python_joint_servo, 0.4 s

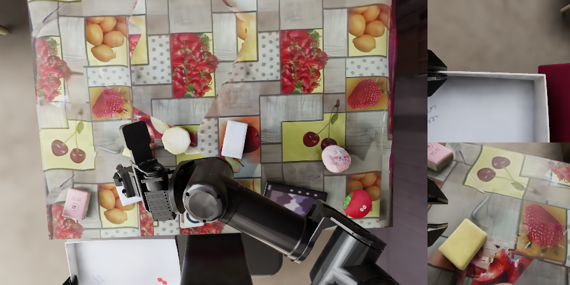R joints -1 -2 64 -89 -78 38 -51, 141 208 67, 4 48 -88, 27 -85 -45, 22. L joints 48 34 -64 -38 71 -55 0, -208 396 -58, 39 1 -92, 5 -100 1, 3. Camera 296 18 875, -11 -1 -99, 1 -100 1
right.servo_j([-0.019, -0.038, 1.111, -1.555, -1.357, 0.667, -0.890])
right.gripper.move(0.022)
left.servo_j([0.833, 0.586, -1.116, -0.662, 1.248, -0.955, -0.006])
left.gripper.move(0.003)

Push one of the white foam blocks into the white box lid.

right.servo_j([-0.053, -0.058, 1.167, -1.530, -1.432, 0.620, -0.907])
right.gripper.move(0.021)
left.servo_j([0.776, 0.463, -1.079, -0.448, 1.299, -0.966, -0.143])
left.gripper.move(0.000)
